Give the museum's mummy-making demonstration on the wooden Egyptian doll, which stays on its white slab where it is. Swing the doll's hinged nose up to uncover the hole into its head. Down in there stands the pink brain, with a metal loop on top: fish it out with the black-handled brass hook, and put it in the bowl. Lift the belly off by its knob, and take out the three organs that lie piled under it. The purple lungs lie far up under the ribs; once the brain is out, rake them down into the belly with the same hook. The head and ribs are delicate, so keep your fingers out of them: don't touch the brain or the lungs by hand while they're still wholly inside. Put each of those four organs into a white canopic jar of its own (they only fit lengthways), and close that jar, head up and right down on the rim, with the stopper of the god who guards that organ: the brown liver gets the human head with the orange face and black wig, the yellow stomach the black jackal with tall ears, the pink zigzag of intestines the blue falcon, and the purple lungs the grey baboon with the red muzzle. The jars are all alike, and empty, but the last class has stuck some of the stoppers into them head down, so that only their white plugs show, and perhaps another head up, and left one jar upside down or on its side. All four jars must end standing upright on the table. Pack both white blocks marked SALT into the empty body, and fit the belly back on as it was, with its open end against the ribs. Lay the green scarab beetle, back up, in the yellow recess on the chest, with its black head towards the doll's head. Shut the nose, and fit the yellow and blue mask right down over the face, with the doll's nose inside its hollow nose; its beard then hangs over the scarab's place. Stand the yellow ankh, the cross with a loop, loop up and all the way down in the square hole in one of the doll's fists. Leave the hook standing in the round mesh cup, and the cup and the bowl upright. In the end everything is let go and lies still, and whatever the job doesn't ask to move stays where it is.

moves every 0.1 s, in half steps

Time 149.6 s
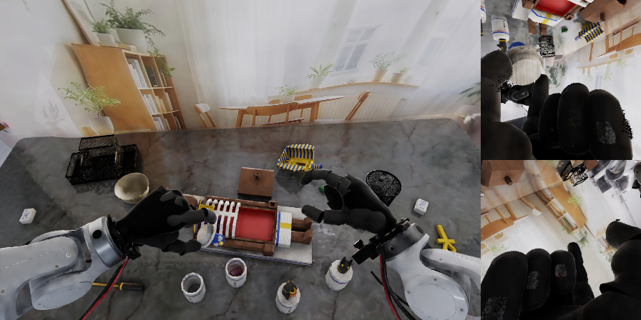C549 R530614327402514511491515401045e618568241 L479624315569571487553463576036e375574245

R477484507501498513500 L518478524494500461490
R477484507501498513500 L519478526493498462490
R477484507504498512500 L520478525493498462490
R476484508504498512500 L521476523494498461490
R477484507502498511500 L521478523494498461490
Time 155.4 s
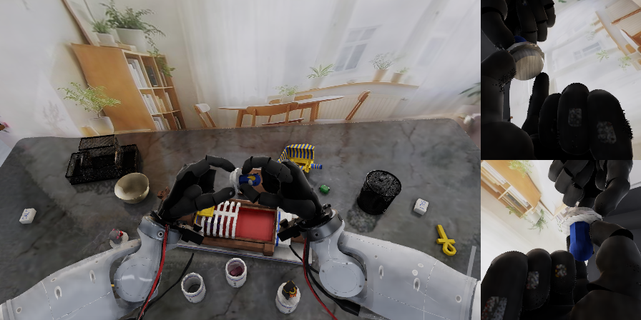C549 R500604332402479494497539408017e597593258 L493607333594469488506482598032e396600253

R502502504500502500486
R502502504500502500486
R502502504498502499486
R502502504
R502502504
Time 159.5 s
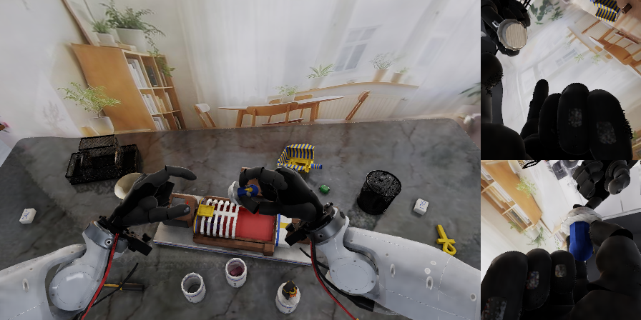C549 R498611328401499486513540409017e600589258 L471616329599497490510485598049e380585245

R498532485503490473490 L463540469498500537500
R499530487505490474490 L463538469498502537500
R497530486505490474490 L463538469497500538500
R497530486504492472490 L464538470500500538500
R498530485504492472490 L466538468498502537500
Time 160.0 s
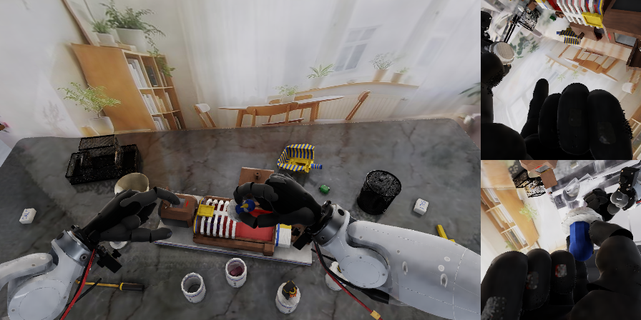C549 R497618325405521478529538412017e603585258 L462625323595528490513490599048e373575239

R498530485503490473490 L463540469498500537495
R498530485503490473490 L463538469498500537495
R497530486503490473490 L466538468496500536500
R497530486503490473490 L464538470498500537500
R497530486505490474490 L464538470498500537500
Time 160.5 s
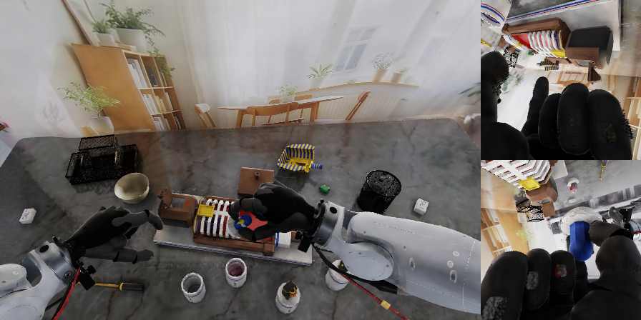C549 R496627320417546469547530417017e605581260 L451637315578562491515497599042e369564234

R498528485505490474490 L466538468498500537500
R498530485503490473490 L466538468498500537495
R495528485503490473490 L466538468496500536495
R495528485503490473490 L466538468496500536500
R494528484503490476490 L467538470498500537500
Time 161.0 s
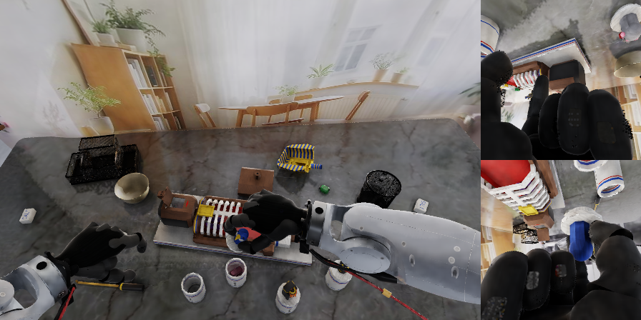C549 R495635316432564464560520422017e605578262 L441646309555583490514503599037e368558232

R494528484503488476490 L467540470498500537500
R494530484503488473490 L467540470496500536500
R494516491502494485490 L482522479497500519500
R494512491503496488490 L486518481498500518500
R496520491502494482490 L479524482499500523500
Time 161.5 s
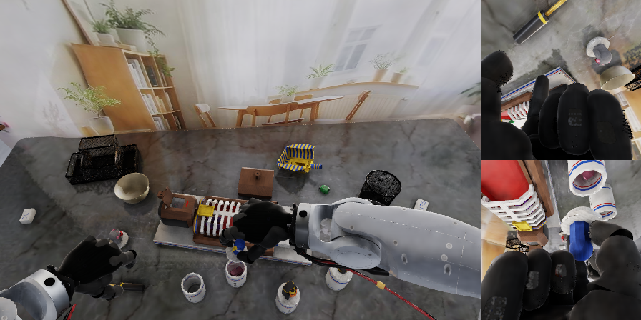C549 R494642313450577461569509428017e604577265 L432655304528595490512507599037e368557231

R495518490501492484490 L482526479499498521500
R498508496502496494490 L494516487498500511500
R499508494502498494490 L497512486497500508500
R499512494501498491490 L493512488500500512500
R497510493501496491490 L494514487498500511500
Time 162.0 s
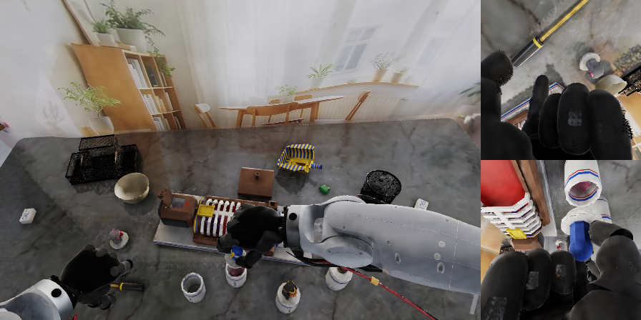C549 R493645311458582461572503431017e602577267 L429659301516598489510509599037e368559231

R498508496500496493490 L496512491497500508500
R498506496502498494490 L495510492499500509500
R499508497502498494490 L496510491499502509500
R499508494500498493490 L498510489498502506500
R499506497 L498508492500500504500
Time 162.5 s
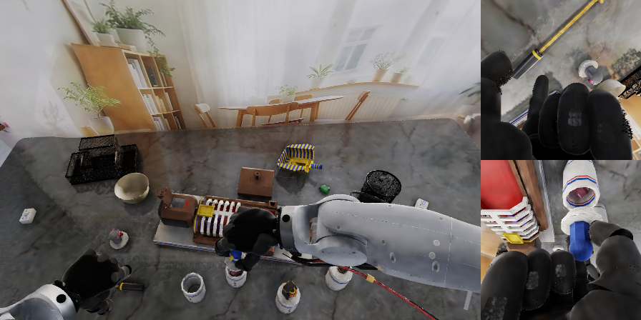C549 R493647310464584460574499432017e601577268 L427661299508599489509510599037e368560231

L500506496
L502504497
hold
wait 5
R498506499
R499512497
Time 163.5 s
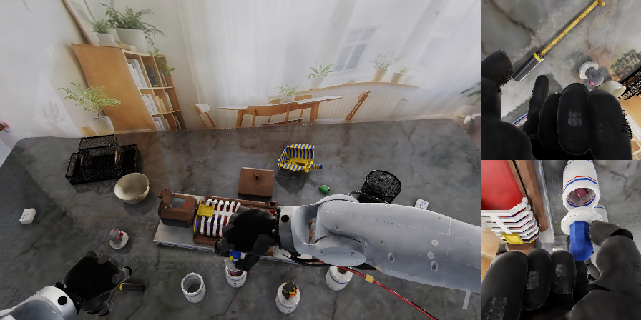C549 R492647310464585460573499432017e601577269 L427662299507599489509511599037e368560231

R499514497
R499516497
R499516497503498499490
R500514496
R499514497
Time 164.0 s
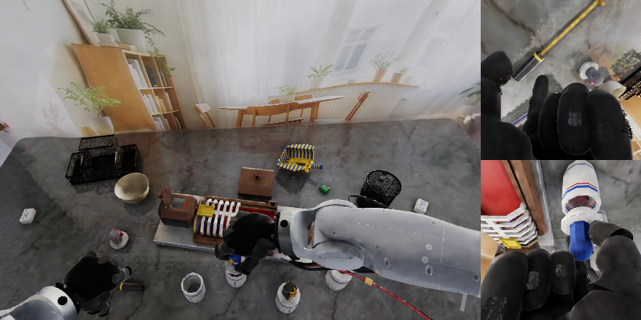C549 R492650310465585461574500433017e600578269 L427662299507599489509511599037e368560231

R499516497
R499516497
R499516497
R499516497
R501512498
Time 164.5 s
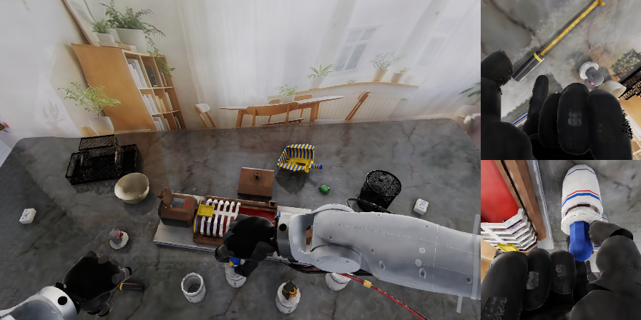C549 R492654310465585461574500433017e599580269 L427662299507599489509511599037e368560231

R501512498
R499514497
R500512496
R499506497500500500525
R501502498500500500525
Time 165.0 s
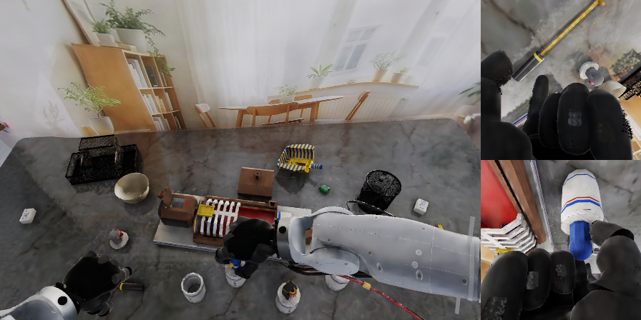C549 R492656310465585461574500433026e598580269 L427662299507599489509511599037e368560231

R499502497500500500517
hold
hold
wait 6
R500472500 L501510498
R500450500 L501520498
